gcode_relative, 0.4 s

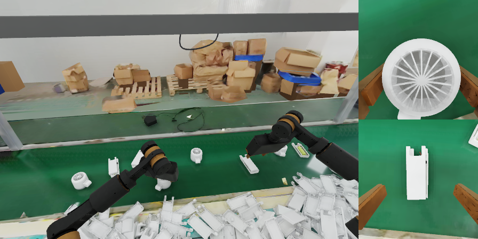R 627 -338 96, 35 9 -93, 22 -98 -1, 71. L 542 79 36, 34 -8 -94, -23 -97 0, 59. Base. Camera 54 1 654, 84 1 -54, 1 -100 -1

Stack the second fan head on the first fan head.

T1 G91 G1 X33.8 Y-54.2 Z11.0 A1.0 B-6.5 C-2.8 S71.9
T2 G91 G1 X0.8 Y10.0 Z51.5 A0.7 B0.6 C2.5 S47.3
M100 (base) -0.1 0.1 0.1
